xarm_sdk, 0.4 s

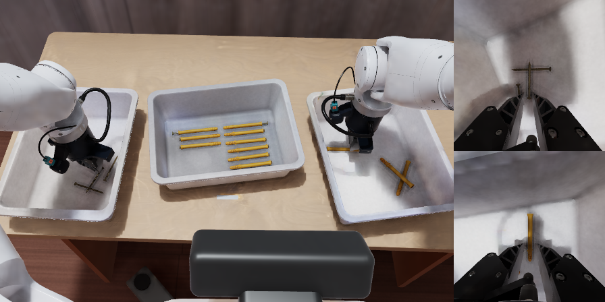R 492 -245 28, 0 -1 -100, 100 -3 0, 17. L 431 321 28, -3 -11 -99, 33 94 -12, 12. Camera -10 32 835, 51 1 -86, 1 -100 0
right.set_servo_cartesian([492.4, -245.1, 27.6, -179.8, 0.3, 88.3])
right.set_gripper_position(175)
left.set_servo_cartesian([430.7, 321.1, 27.8, -173.3, 0.4, 160.4])
left.set_gripper_position(128)

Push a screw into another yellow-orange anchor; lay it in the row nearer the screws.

right.set_servo_cartesian([492.5, -242.8, 16.1, -179.7, -0.2, 88.3])
right.set_gripper_position(0)
left.set_servo_cartesian([429.3, 322.3, 14.9, -173.4, -0.3, 160.2])
left.set_gripper_position(0)
